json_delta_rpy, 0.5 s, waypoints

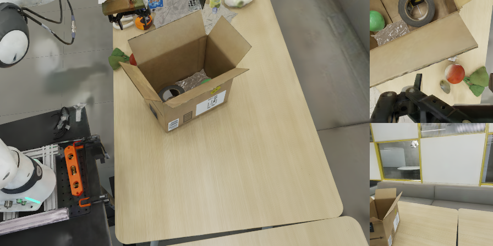R 450 459 376, 13 -7 -99, -98 11 -14, 84. Camera 439 -392 1206, 11 44 -89, 97 -23 1

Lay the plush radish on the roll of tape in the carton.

{"arm": {"position": {"x": -48.8, "y": 90.3, "z": -133.9}, "rotation": {"roll": -4.9, "pitch": -5.8, "yaw": 40.4}}}
